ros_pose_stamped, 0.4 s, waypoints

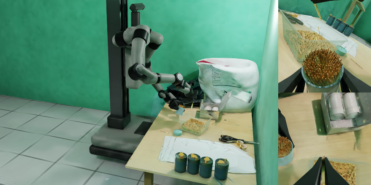R 433 -1 153, 20 58 -79, 98 -13 15, 5. L 350 34 68, 56 -83 -5, -75 -53 40, 48. Base. Camera 687 -1746 848, -32 88 -34, 94 34 0
right_pose: {position: {x: 0.4335, y: -0.0007, z: 0.1525}, orientation: {x: -0.695, y: -0.643, z: -0.284, w: 0.153}}
right_gripper: {position: 0.0045}
left_pose: {position: {x: 0.3497, y: 0.0338, z: 0.0684}, orientation: {x: 0.695, y: -0.201, z: 0.531, w: 0.441}}
left_gripper: {position: 0.0479}
base: {forward: 0.0000, left: 0.0000, turn_left: 0.000}

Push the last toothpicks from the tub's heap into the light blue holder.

right_pose: {position: {x: 0.3998, y: 0.0310, z: 0.1633}, orientation: {x: -0.729, y: -0.520, z: -0.392, w: 0.211}}
right_gripper: {position: 0.0000}
left_pose: {position: {x: 0.3496, y: 0.0339, z: 0.0683}, orientation: {x: 0.695, y: -0.201, z: 0.531, w: 0.441}}
left_gripper: {position: 0.0413}
